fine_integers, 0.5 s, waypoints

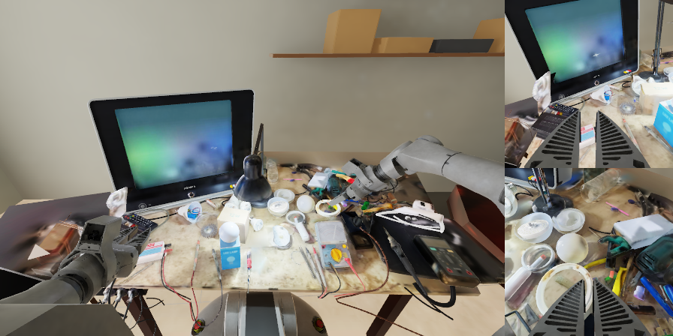R 426 -320 85, 40 36 -84, 66 -75 0, 13. L 160 331 209, 89 7 -44, -2 -98 -19, 27. Base. Camera -240 25 642, 86 -1 -50, -1 -100 0
42635,-32044,8452,-26560,-10072,-7764,1333,16009,33101,20853,-25409,1727,-15677,2700,0,0,0

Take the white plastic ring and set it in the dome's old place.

42820,-31924,2718,-26537,-10097,-7730,0,16010,33106,20855,-25409,1723,-15678,2778,-13,-9,-4
